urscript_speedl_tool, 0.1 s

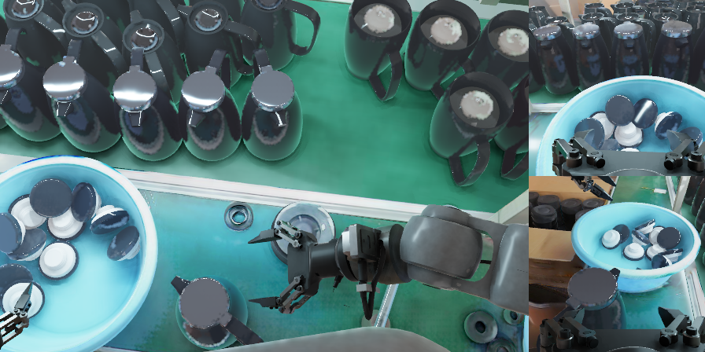R -20 840 152, -77 63 0, -1 -2 100, 89. L -411 856 137, 6 57 82, 99 4 -11, 89. Camera 1087, 0 94 35, 100 0 0

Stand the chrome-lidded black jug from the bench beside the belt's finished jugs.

speedl(in_tool([0.048, -0.099, 0.065, 0.41, -0.04, -0.22]), a=5) # right
rq_move(0) # right
speedl(in_tool([0.000, 0.000, 0.000, 0.00, 0.00, 0.00]), a=5) # left
rq_move(0) # left
